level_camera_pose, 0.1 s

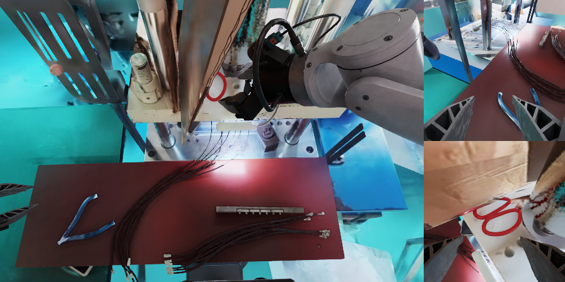R 39 394 296, -58 70 42, 58 -1 82, 66. L -396 568 134, 74 50 44, 52 -1 -86, 45. Camera 692, 0 90 43, 100 0 0
R510598324442570542558499582066 L401642284574550544552499414045

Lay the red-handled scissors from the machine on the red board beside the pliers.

R509599325442570542559500581066 L401641284574550545552499414045
